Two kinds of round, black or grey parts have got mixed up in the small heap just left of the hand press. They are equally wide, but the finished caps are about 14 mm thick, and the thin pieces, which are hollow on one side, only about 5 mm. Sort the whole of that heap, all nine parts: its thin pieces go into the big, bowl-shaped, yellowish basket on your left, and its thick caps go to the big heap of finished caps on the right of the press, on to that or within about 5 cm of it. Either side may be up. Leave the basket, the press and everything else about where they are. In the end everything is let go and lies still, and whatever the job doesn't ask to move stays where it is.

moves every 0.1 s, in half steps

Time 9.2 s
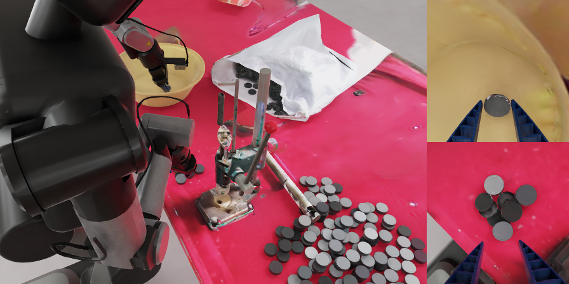C545 R474707419501594535595510470046e461651333 L454713538525593526513524404040e402602487

Re510500498 L500500502500498498508
hold
hold
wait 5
R501514504500500500504 L503486496
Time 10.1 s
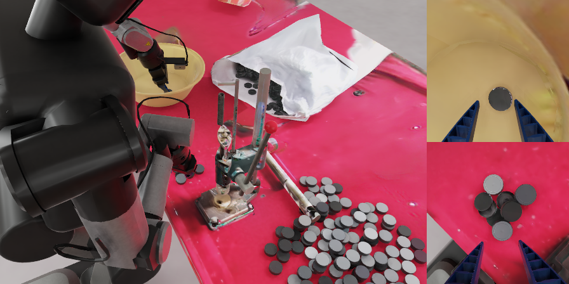C545 R474708419502594535595510470046e463651333 L454713538526593527515524404044e402601487

R502530510 L504470490
R504544515e533496507 L503444482
R505550519498500498500e543496513 L504424472
R510536512 L507422467499506504500
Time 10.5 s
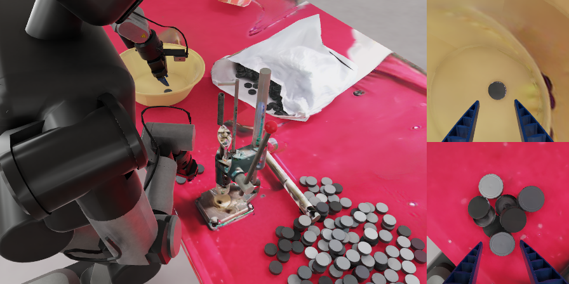C545 R475716421502594534595509470049e468650334 L455700534525593526515523404044e398591488

R503518507 L510430461497508504500
R499506506502500500472e532496501 L514438452496510501500
R500500502502500500472e543494499 L513446445493512503500
R508498499500498498484 L512458433491516507500
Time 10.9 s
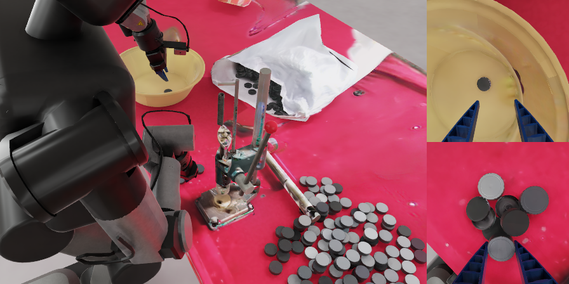C545 R475718422502594534595509470033e473650334 L456689523524595520507519402044e395580488

R504498501500500498489 L516464426491518507500
R500484502500500500489 L518476414487522506500
R500470502500500500489e544488505 L516486407485526508500
R497452495502492498490e561484495 L516490399484528510500
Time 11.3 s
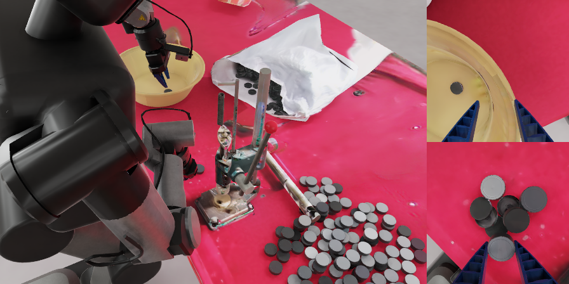C545 R474714422501594534595510470033e477649334 L459685504520598507490509401044e395576488

R500442486504480490490 L519492394482528509500
R490454472506468489490 L516494422487522506500
R480474458508456487490e564480453 L511496453493514503500e504518503
R484490459506464489490e565476462 L505498481498506502500e498514502
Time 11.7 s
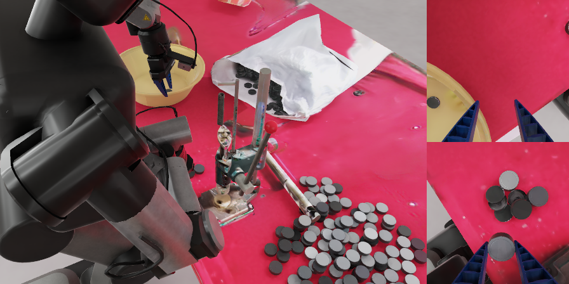C545 R471707415500592538600503494033e487646328 L461683490517599497477501403044e397578488

R494492471504474490490 L501502492
R496494487503486496490
R499498496
hold
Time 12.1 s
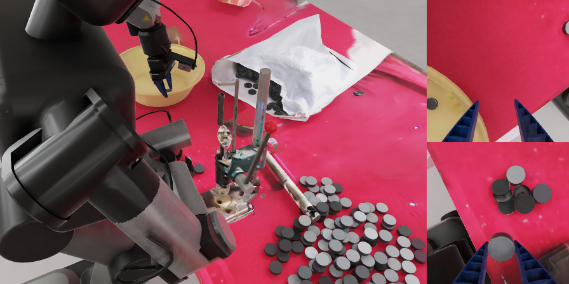C545 R471706413499592539600500503033e492644324 L461683490517599497476501403044e396579488

hold
hold
R504498486
R510498473502498500490
R522496439504494501490
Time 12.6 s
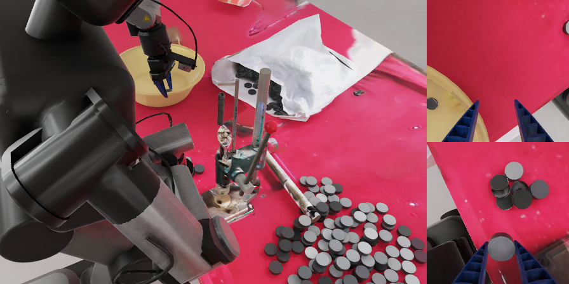C545 R472705409498591541600500505033e494642319 L461684490516599497476501403044e396579488

R534494414506490501490e542460399
R543496393504490501490e542442377
R547494384504488499490
R547494382506490501490
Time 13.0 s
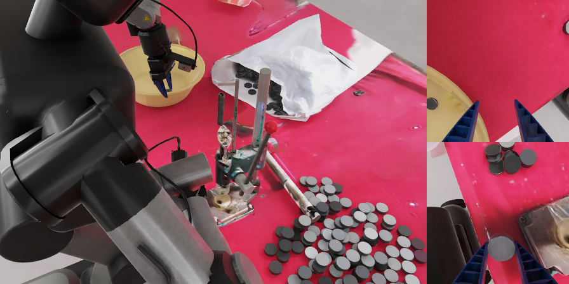C545 R480704388493589545599500514033e501630296 L461684490516599497476501403044e396579488

R549494380506490501490
R557498383504492499490
R562500388502494498490
R574506402
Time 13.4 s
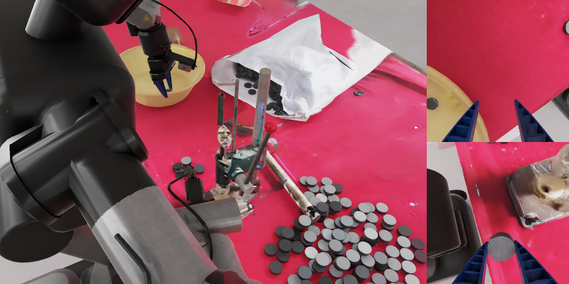C545 R491703366490587549598500521033e504609277 L461684490516599497476501403044e397579488

R585512412e509422471
R608512420488506498490e516436490 L502506486498498500500
R622512420480510499490 L504512474496498501500
R635506428476512498490 L508528438491496503500
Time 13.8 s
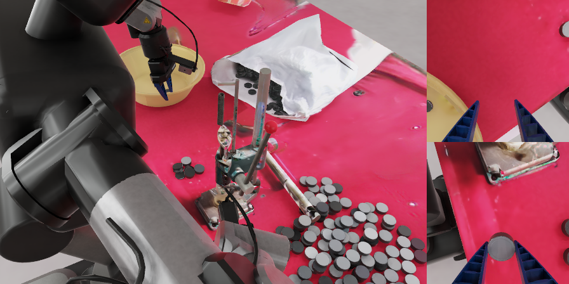C545 R511705349490591540598503517033e508596275 L462686486516599495478499402044e398582488

R634504430472516500490 L513540415490494502500
R631502438470516497490 L518550387483494503500
R624502443472514498490 L519556377483492505500
R597512461480510499490 L520558372483492505500
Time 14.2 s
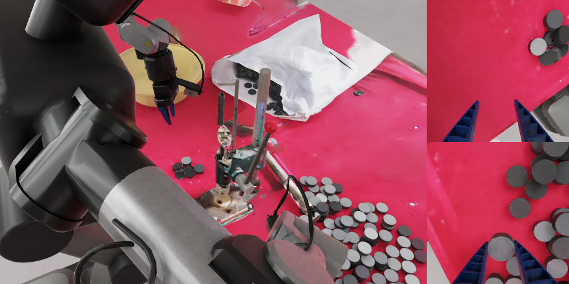C545 R536707335493597521600506506033e513595280 L466696464513598486485488402044e403595488

R573522471484508500490 L520556370483492503500
R535540485492504501490 L516550383483492503500e524590475
R515550496e498546516 L514546397485494504500e519584471
R496546497e494540511 L511532433491494503500
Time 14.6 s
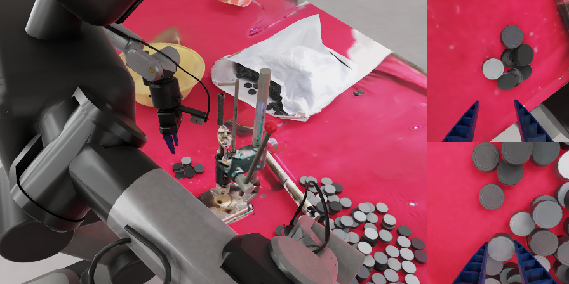C545 R543714333494598516600506504033e515601285 L469706442512597477490478403044e408611484

R496534499 L505518456494496501500
R500518500500502500514 L499510482
R498508498498502500511 L497504493
R498502498498500500507
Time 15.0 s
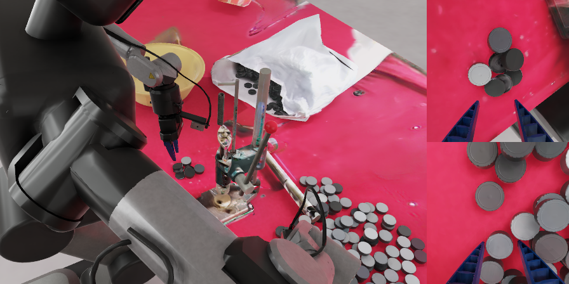C545 R543718332494599516600506503043e514604286 L470708438512596475492476403044e409615483

hold
hold
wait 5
R500488500 L503512496
R500474500 L503524494
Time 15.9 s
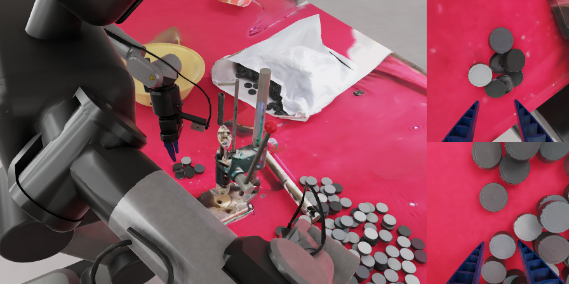C545 R542716333493599516600506503043e514602285 L470710438512596475492476403044e409616482

R492456497504504499500 L505540491
R482442497507508497500 L506548489
R460450494511512496500 L504536490
R444462495513514496500 L501520494
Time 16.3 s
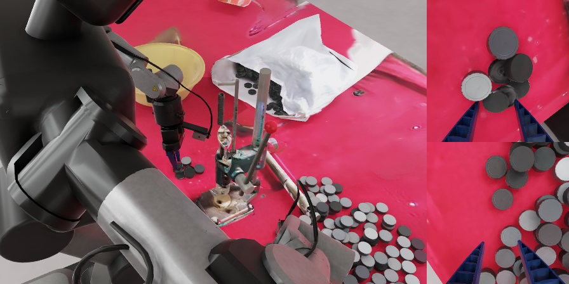C545 R537706333498597523600503496043e511593278 L471717436512596475493476403044e411620480

R409474488519522495500 L503512496
R388476489525526494500 L503508496
R381484481521522497500 L502504498500500500478
R429492485510512500500 L502502498500500500478
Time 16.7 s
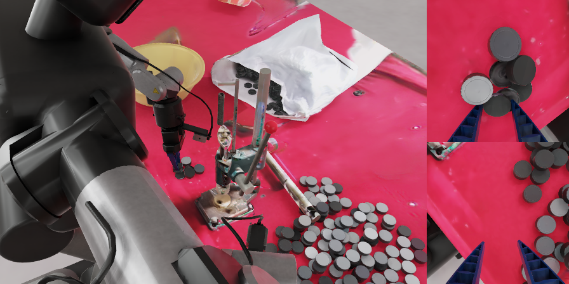C545 R519702332507593536598500480043e501584268 L471719436512596475493476403034e411621479

R433490491512514498500 L501500496500502500487
R444490493512514498500 L500500498500502500490
R440492493510510500500e459496475 L500500498500502500490
R467498489 L500486498500500500490
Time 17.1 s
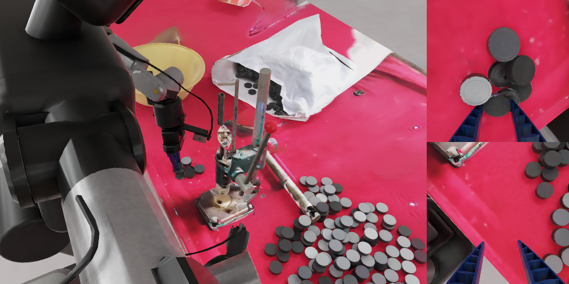C545 R510700331512590543596499473043e495583264 L471718436512596475492476403033e411621479

R487502492 L500472498
L503446509507506497490
L506430515511510494490
L506434527520522487490e487468516
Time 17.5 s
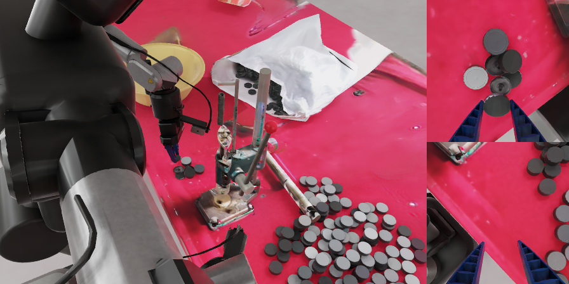C545 R509700331512590542596500473043e494583263 L470708438513597480486482403033e410616482

L504444537531532483490e486472514
L500462528525526486490
L499474518518520491490
L500488512511510496490
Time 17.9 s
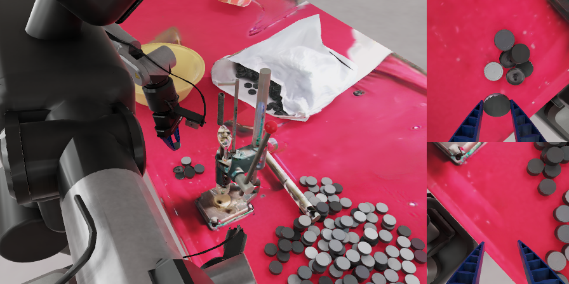C545 R509700331512590542596500473043e494583263 L470701443519598493469499405033e408612484

Re492504497 L502494502
Re492504497
hold
hold
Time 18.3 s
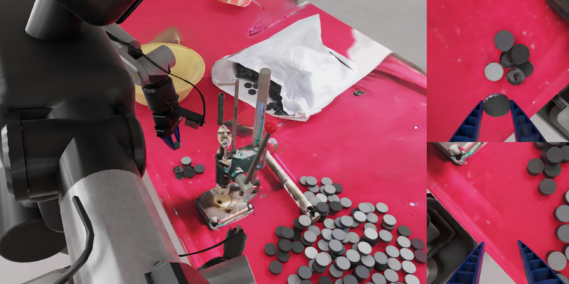C545 R509700331512590543596500473043e494583263 L470701443519598494468500405033e408612484

hold
hold
hold
hold
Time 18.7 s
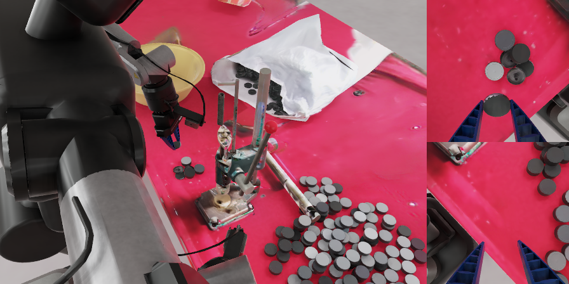C545 R509700331512590542596500473043e494583263 L470700443519598494468500405033e408611484

L500496514
L498492526
L493480556504498501490
L486470577506496503490
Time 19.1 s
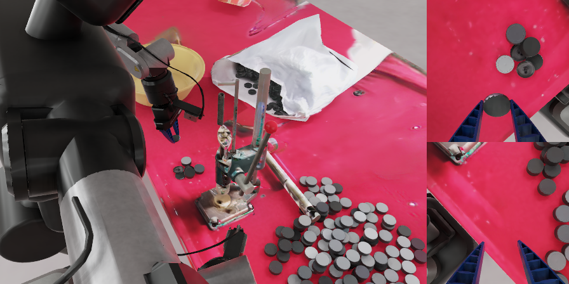C545 R509700331512590542596500473043e494584263 L469697451519598495469501405033e406605486

R494502513500496500507 L484462603508496503490
R486502526502490500507 L484456617508496501490
R466502561504478501500 L483456623508494501490
R452504586504468501500 L480460616508494503490
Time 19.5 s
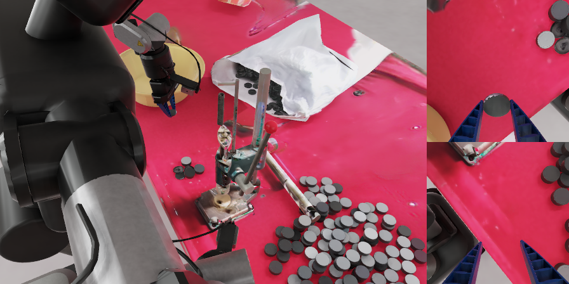C545 R504701338507590543599500484050e495589264 L465689473517599500471505404033e399589489

R445502609508462501500 L476466612508494503490
R442504614508460501500 L477472608508496501490e474460496
R441502618508466501500e510600540 L472482603506496501490e479474495
R443502621506472501500e504610551 L470490599506494503490
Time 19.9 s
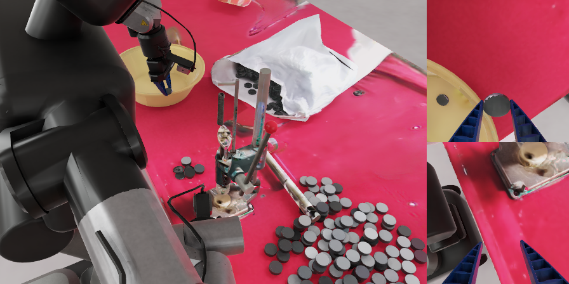C545 R492703359495589546599500511050e498607272 L460684495515599505473509404033e395581488

R447502621502486500500 L464498600506494503490
R449502622500492500500 L464504600506496501490
R449502622500500500500 L461512591506494503490
R453502620496508499500 L466518578504496503490
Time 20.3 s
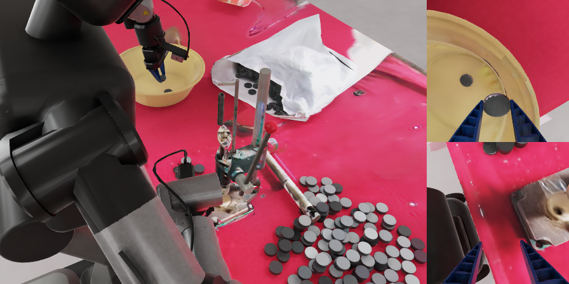C545 R482705383494590544599500513050e496630290 L453685515513599510475513404033e394580488

R453502620496510501500 L472530564502496500490
R455502620498510500500e462576628 L472538560502496500490
R464506616498510498500e461556619 L474548553502498502490
R470506613502508498500 L476556549
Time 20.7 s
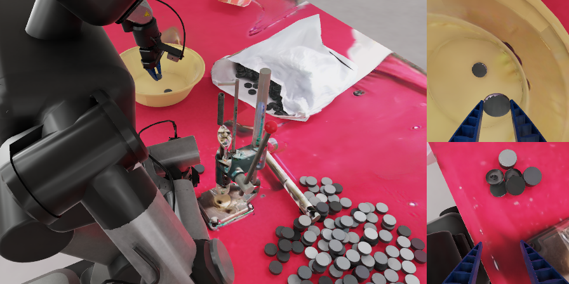C545 R475706406498591542600500505050e490644314 L447693527512599512476514404033e395588488

R489508612507508495500 L484564540502498500490
R497510609511508494500 L489568535
R508512604515508494500 L492574525
R515512599515508492500e508490568 L495578521
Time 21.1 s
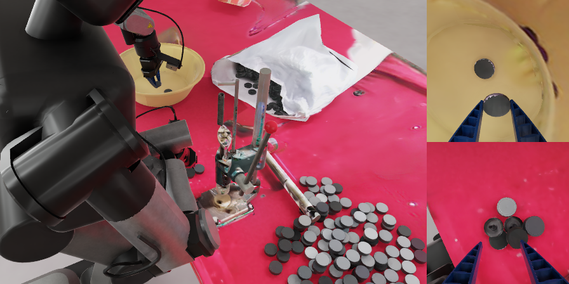C545 R475709429505587550600496497050e485647330 L444707534512599513477515404033e399600487

R515508569511506494500e522484552 L498560514e525562486
R513504545509498493500 L499538508
R509502520 L499516504500498498514
R501500506 L500506500500498500512
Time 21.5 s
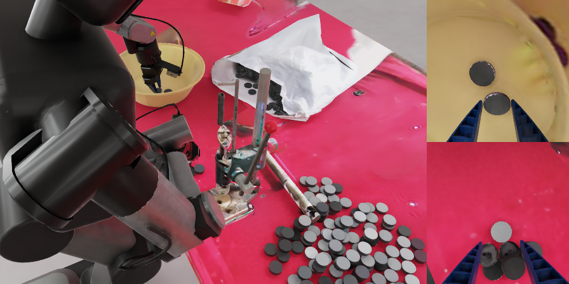C545 R477710436508584554600494496050e487645336 L444714536512599513477515404040e403608485

L502500500500500500508
L502500500
hold
hold
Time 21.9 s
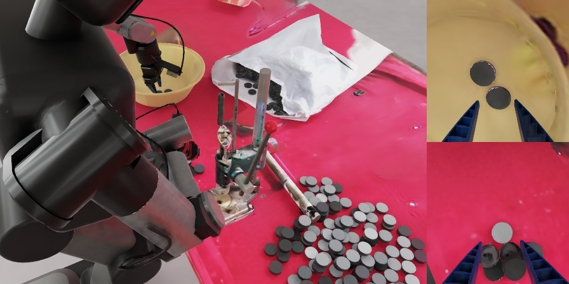C545 R477709437508584554600493496050e487645337 L444714536512599513477515404044e402608485

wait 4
R503512507 L501488496
R506524515 L501478494
R507536521 L500452488
R506542527498502500500e512484542 L501430480
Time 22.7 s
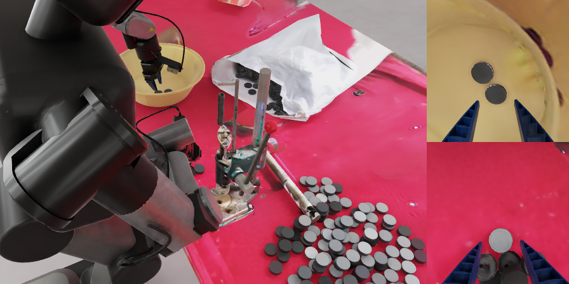C545 R478715440508584554600494495050e487644340 L445707533512598512478515404044e399602486

R503530519e520480538 L504424476
R506512513 L505432470
R501504506500498498471 L510442463498500500500
R500502500500498500471 L513446457496500499500
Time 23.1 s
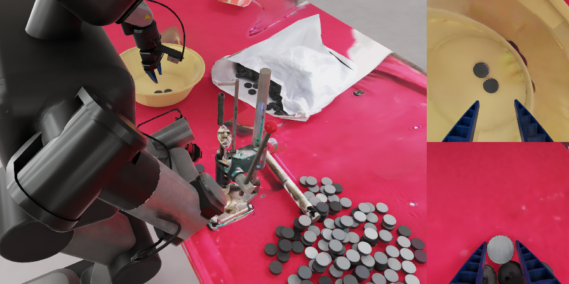C545 R478718442508584553600493496036e489642345 L448693527513599512478514404044e394589488

R498500500500500500484e521486509 L514454450494502499500
R500500500500500500488e524482512 L517460446494502499500
R502488500500496498488 L522472439494500499500
R504476499500500500489 L527478433492500499500
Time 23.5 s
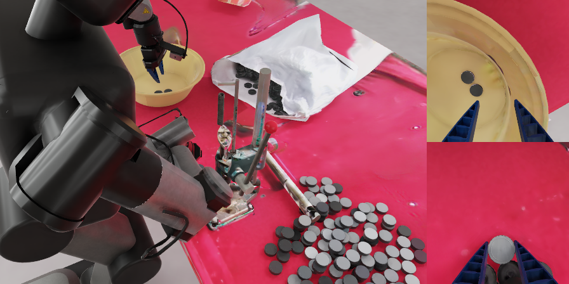C545 R478717442508584553600493496034e492640346 L452686514514599507478510403044e393582488

R497458493 L531486420490502498500
R496446489498500502490e538476500 L538490413490502496500
R490456470495498503490e544476493 L538492413488504496500e500516500
R489468454494494501490 L535494416488502496500e500524500
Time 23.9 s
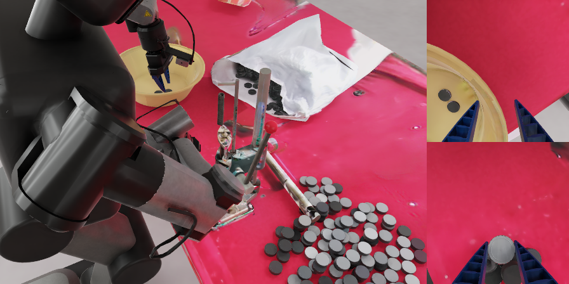C545 R477708438507586551600494497034e498637343 L460684497516599499477503403044e393583488

R480486422487494504490 L523496441492500497500
R472492405485494508490 L514498464
R473498403485496508490 L504500485
R475498411487496508490 L503500492
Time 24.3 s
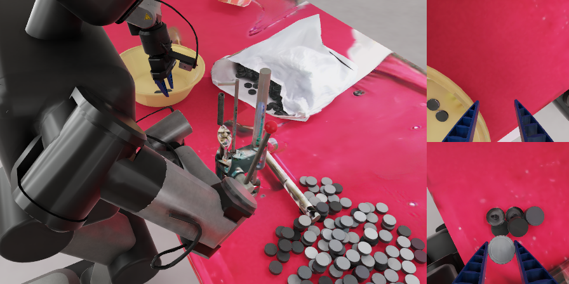C545 R473706420501590543600498501034e502636335 L462683490517598497476501403044e394585488

R480498436491496507490
R488500458493498503490
R491502478
R493502491
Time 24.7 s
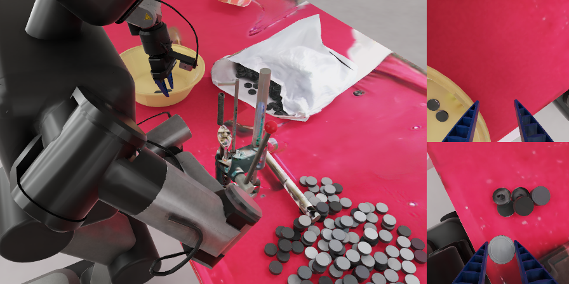C545 R471706413499592540600500503034e504636331 L462683490517598497477501403044e394585488

R497502495
R497502495
R497502495
R497502495
hold
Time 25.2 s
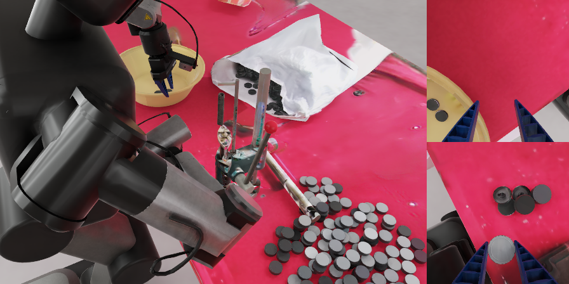C545 R471706413499592539600500502034e504636331 L462683490517599497477501403044e394585488

hold
hold
hold
R504498486
R510498475502498500490
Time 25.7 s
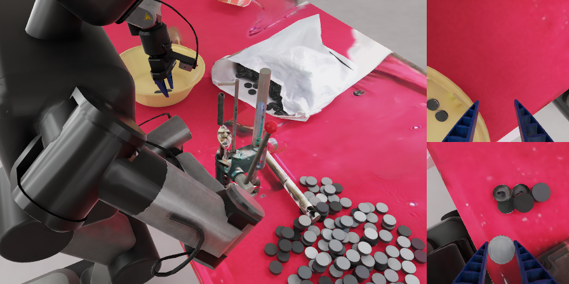C545 R471706411499592540600500503034e505634328 L462683490517599497477501403044e394585488

R521498443504494501490
R531496416504490501490
R541498395504488501490
R544496389506488501490
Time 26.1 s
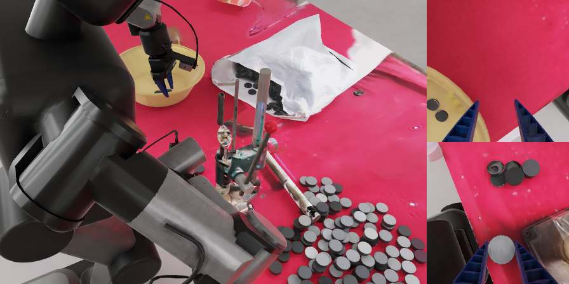C545 R478704395495590544599501511034e511627309 L462683490517599497477501403044e394585488

R544496385504490501490
R544496387504490499490e495422376
R551498397504494499490e486424393
R555500405502500498490
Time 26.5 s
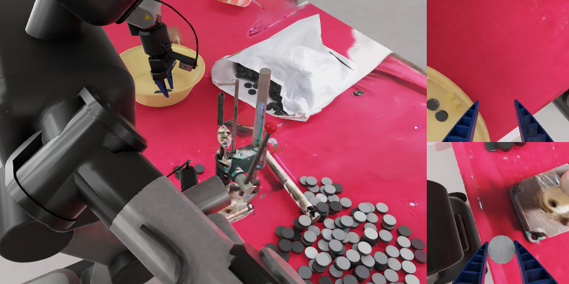C545 R487703374492588547598500518034e511611286 L462683490517599497477501403044e394585488

R565500419503502496490 L502504490498500502506
R571504424501504494490 L503510480498500502506
R586508430497508491490 L507522455497500504500
R593508438497510491490 L511530431497500506500
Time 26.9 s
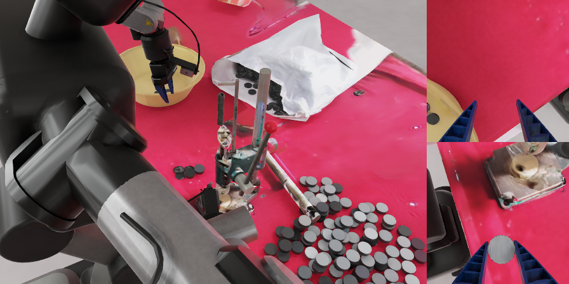C545 R502703360496587549599496514034e509598277 L463687484514599496478499403049e396590488

R611508438500514488490 L517538403493500507500
R624508434498516486490e489468480 L519546392493500509500
R622510434498516486490 L522548384493500509500
R615510439500518488490 L522548384493500509500
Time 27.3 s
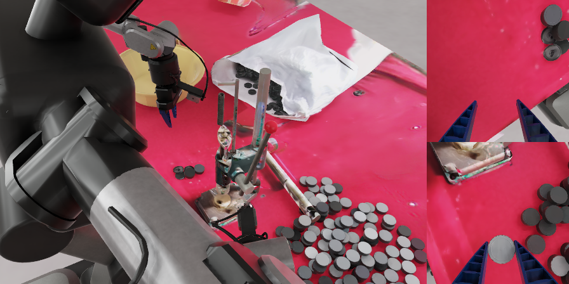C545 R525705348509587549599488503034e508592274 L467696462508599491480493402049e404605486

R587522451498512490490 L522548384493502509500
R564528465497508491490 L520548386492502511500
R528542486 L517542403495500509500
R509554493 L515536417495500507500
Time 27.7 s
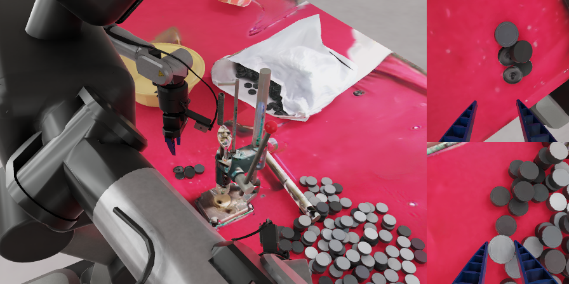C545 R536711342516587547599483498034e509594276 L470705440501599487480487403049e416620480

R498546500 L509524445e544512489
R500532498 L505514466e536494500
R502516500500500500514 L503506492
R500506498500500500511
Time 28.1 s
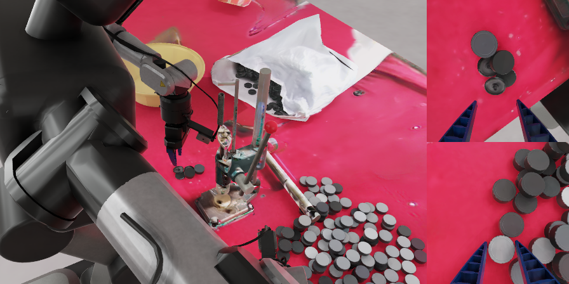C545 R536717342515587548599483498040e509599277 L471708434499599486480486403049e421621478

R500502498500500500507
hold
hold
hold
hold
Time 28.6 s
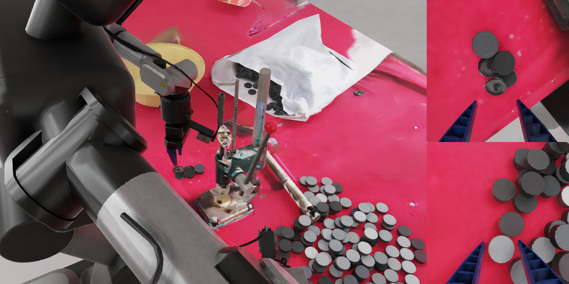C545 R536717342516587548599483498044e509599277 L471708434499599486480486403049e422621478

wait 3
R498486500 L500504500500506502500
R496470499 L500508498501512504500
R484450498500504502500 L501524496501516504500
R472438498499508504500 L501538494501518504500e531500493
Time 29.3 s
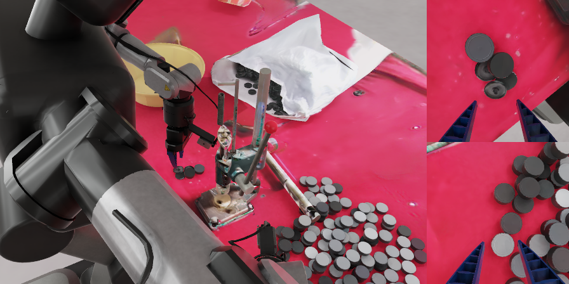C545 R534710341515587547599485496044e507594274 L472712433496599486472486405049e424622477

R439448490498516510500 L499542496502510502500e525500494
R414462482500522514500 L498538498
R392472477499524518500 L496528497
R387476474497524520500 L494518497
